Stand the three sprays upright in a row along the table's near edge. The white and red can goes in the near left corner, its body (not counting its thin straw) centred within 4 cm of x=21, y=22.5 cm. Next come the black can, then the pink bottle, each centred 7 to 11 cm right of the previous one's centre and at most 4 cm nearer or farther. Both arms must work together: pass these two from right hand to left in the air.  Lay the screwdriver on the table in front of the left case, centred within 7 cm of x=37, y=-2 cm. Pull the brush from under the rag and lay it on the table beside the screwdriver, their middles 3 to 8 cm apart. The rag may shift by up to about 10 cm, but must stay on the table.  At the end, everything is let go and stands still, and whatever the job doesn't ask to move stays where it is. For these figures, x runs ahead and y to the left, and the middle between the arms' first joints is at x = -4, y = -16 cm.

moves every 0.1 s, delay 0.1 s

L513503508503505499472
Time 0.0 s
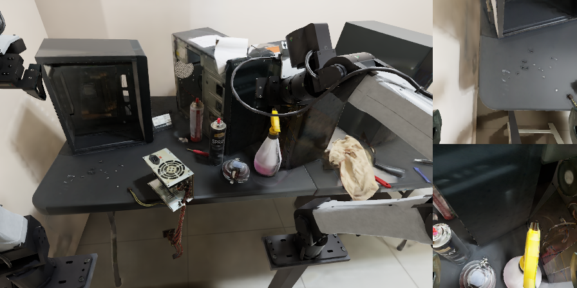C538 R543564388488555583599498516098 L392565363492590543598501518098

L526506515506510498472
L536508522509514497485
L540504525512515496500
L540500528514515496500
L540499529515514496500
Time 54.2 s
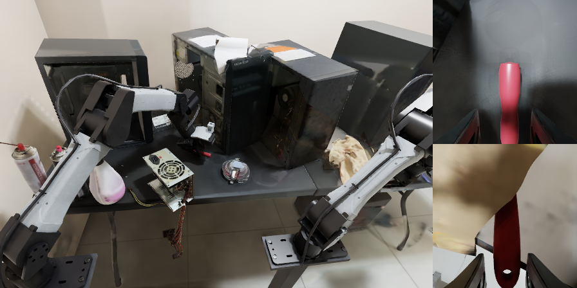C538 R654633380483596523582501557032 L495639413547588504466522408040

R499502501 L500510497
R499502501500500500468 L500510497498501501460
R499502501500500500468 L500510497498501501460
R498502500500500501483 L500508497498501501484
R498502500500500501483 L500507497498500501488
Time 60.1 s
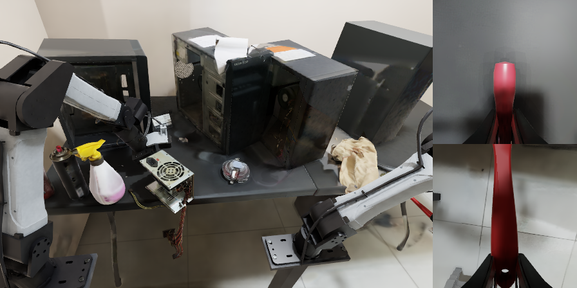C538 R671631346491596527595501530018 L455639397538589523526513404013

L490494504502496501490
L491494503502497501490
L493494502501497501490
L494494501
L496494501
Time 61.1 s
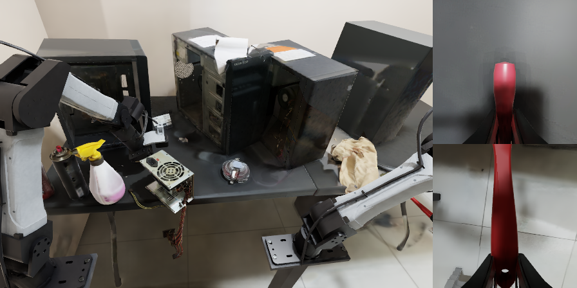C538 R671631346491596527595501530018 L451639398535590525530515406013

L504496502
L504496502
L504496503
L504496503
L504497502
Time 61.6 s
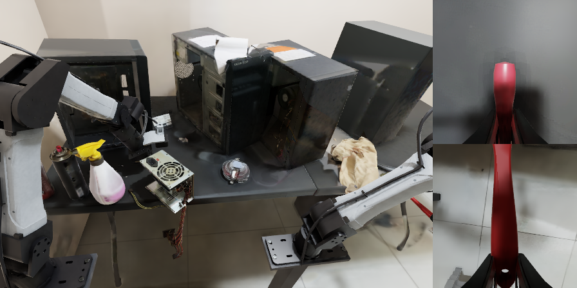C538 R671631346491596527595501530018 L451639398534590525530514406013

L503498502
L503498502
L503498502
L503498502
L502498502
L501498502
L501499502
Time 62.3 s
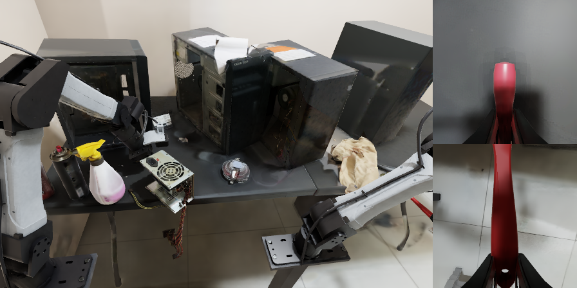C538 R671631346491596527595501530018 L452638398536590525530515406013

hold
R498486501502499498490 L500499501501500500524
R495471501503498496490 L500499501501500500524
R493456503505496495490 L500499501500500500519
R494458503505496495490
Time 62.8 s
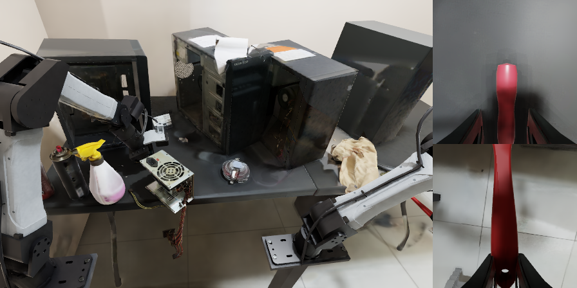C538 R670629346492596528595499530018 L452638398536590526530515406036

R486459503505495495490
R480461501505494495490
R473459501505493495490 L500500499
R478468500504494496490
R472477500502493498490 L500495499
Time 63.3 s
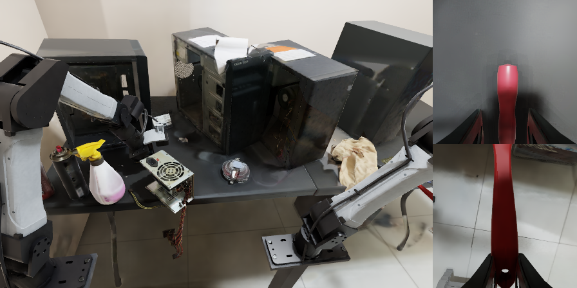C538 R665614347498595533593490535018 L452638399536589526530516406036

R465486499500492500490 L499491499500498499500
R456489498498490501490 L499487499
R454488498498489500490 L500473499501495497500
R455488498498489498490 L500463499500493495500
R454492499497489499490 L500455499500492493500
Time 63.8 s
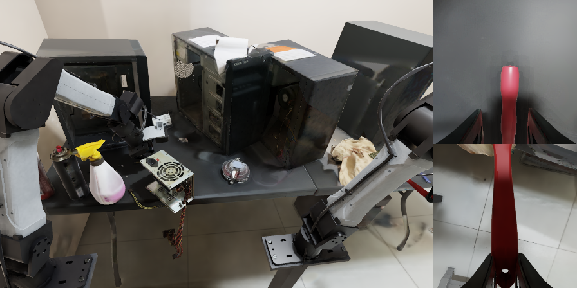C538 R650609346496594533590489541018 L452633399537589528533516407036

R454495499496489499490 L499452498500491493500
R454496498495489499490 L496455495499490493500
R454497497495489499490 L494458493498489493500
R454497496495489499490 L491460491498489493500
R454497496495489500490 L489460490498489492500
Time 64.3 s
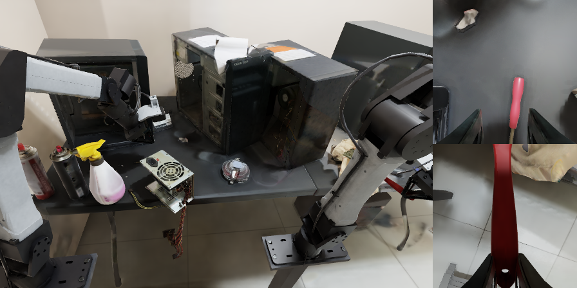C538 R632606346494595531585489551018 L452613399541584535543516411036

R453498497495489500490 L488460489498489492500
R453498498495489501490 L487460488498490492500
R452499499495490501490 L486460486498490493500
R452499500495490501490 L485462484498490493500
R452500501494491501490 L483464482498490493500
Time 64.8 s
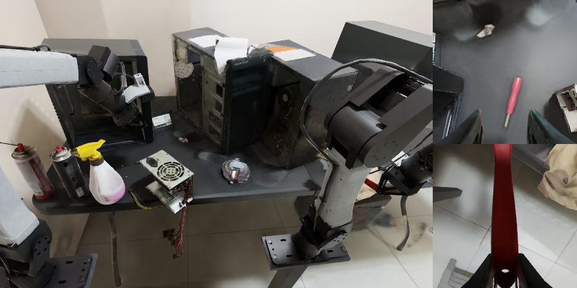C538 R614605347493596527578488562018 L448596395544580541555512417036

R452500501494492502490 L482465480498490492500
R453501501494493502490 L481466480499490492500
R454501502495494502490 L479468479499490492500
R454501504496495502490 L478470477499491493500
R455501505497497502490 L478471477498491493500
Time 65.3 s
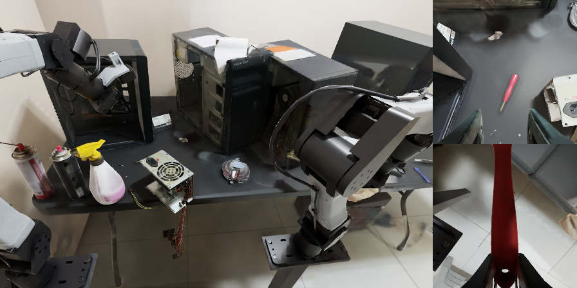C538 R595605350490597524567489573018 L441581387546575548566508425036

R457502507498498502490 L478472476498491493500
R458502508498499502490 L478473475498491492500
R460502509498500501490 L477475474499492492500
R462503512499501501490 L483482480498494493500
R465503515500502500490 L490489486498497495500
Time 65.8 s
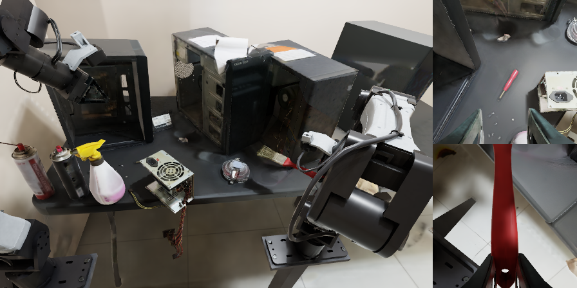C538 R576605354486596523556489582018 L431568378545570556576503435036

R468502519501503499490 L495495491498498496500
R469501524502504498490 L497499495498499498500
R470501527503504497490 L497500498
R470501530504504497490
R469501533505504498490 L498500502
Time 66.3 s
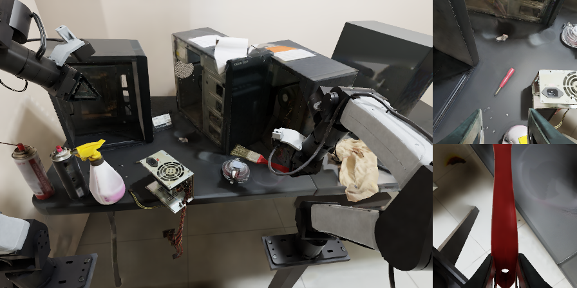C538 R559606358483596520547490587018 L429565374547569555577499436036

R468499535506503498490 L498500502
R466496538508502499490 L498500502
R464493540510501499490 L498500502
R461491542512500500490 L499500502
R460491541512499500490 L500500502
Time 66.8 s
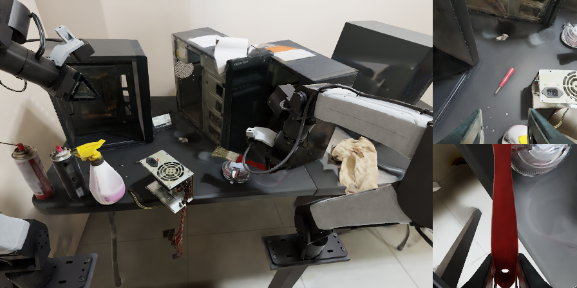C538 R545609364485598517542491590018 L429565374547569555577499437036

R459491541511498501490 L500500502
R458491541511498501490 L500500502
R457492541511497501490
R456493540511496501490
R455494540510496502490
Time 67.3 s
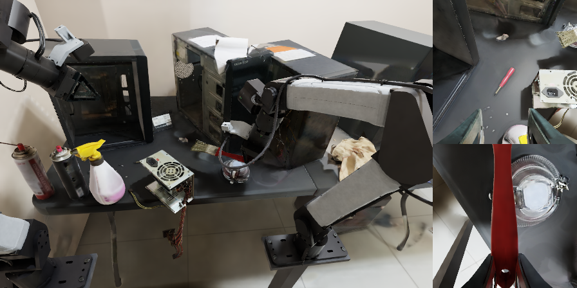C538 R530610374485597520536487592018 L429565374547569556577499437036

R455494540510496502490
R454496540509494502490
R454497540508492502490
R454498539507491502490
R454500538506488501490
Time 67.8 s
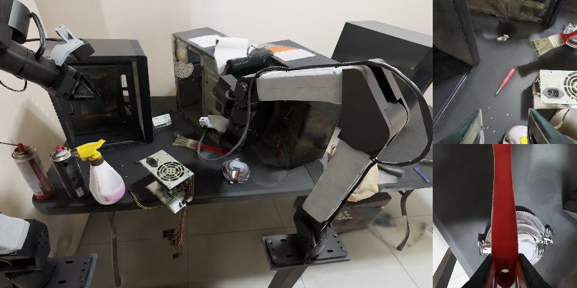C538 R515612384484597521528484595018 L429565375547569556577499437036

R454501536504485501490
R453502534503484502490
R454504532501483502490
R455507529500483501490
R456508528499482500490
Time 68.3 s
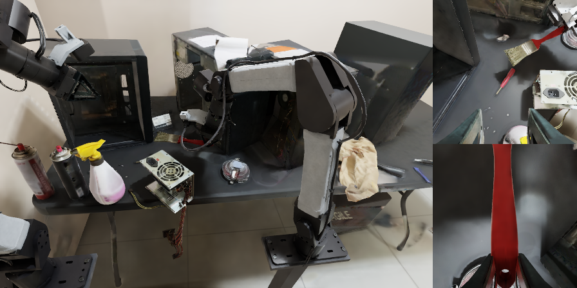C538 R499615396480596518514485598018 L429565375547569556577499437036

R457511526499482500490
R459512525498482499490
R460513523498482499490
R461514522497481499490
R462516520497481499490
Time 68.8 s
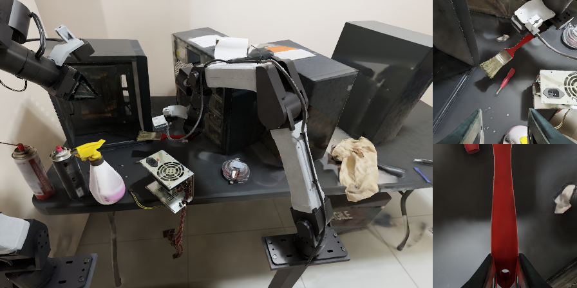C538 R483618408477597512496487599018 L429565375547569556577499437036

R468523516496483500490
R476529510496485500490
R485529504495488500490
R490527502496491501490
R493523503498494503490
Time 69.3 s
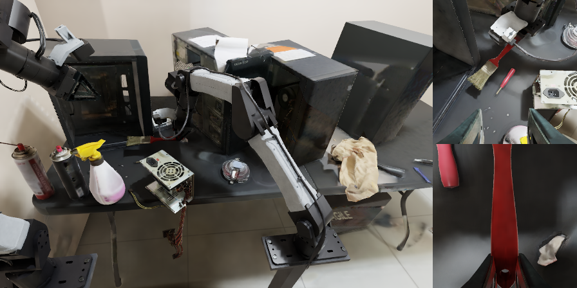C538 R473627414475597504481491598018 L429565375547569556577499437036

R495520503499496504490
R494519504500497505490
R494515507501498505490
R494509510503498506490
R494507512503499506490
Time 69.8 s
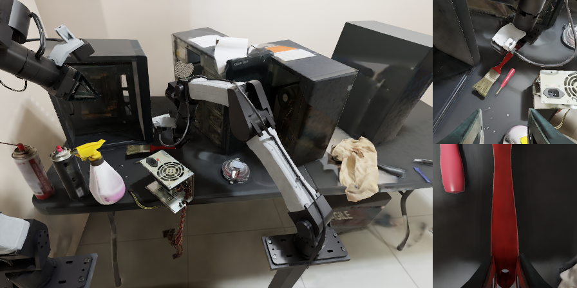C538 R472634412474596498478496597018 L429565375547569556577499437036

R495504510503499505490
R495501510503499505490
R495503509503498505490
R496502508503498504490
R497500508503499503490
